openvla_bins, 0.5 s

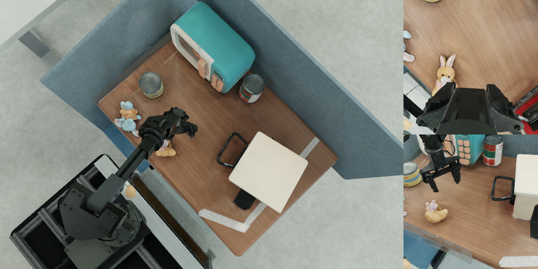R -56 -1 879, 3 21 98, 99 -15 0, 49. Camera 947, 0 -17 -99

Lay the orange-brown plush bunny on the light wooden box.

122 126 129 132 128 135 248
